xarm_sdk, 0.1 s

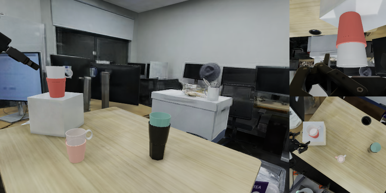R 422 140 288, 77 -21 -60, 27 96 0, 87. Camera 137 -593 336, 80 56 -21, 58 -81 5
arm.set_servo_cartesian([422.3, 139.6, 288.4, 179.6, 53.1, 164.0])
arm.set_gripper_position(847)

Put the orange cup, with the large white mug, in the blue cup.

arm.set_servo_cartesian([425.3, 143.1, 286.0, 180.1, 55.2, 165.1])
arm.set_gripper_position(850)
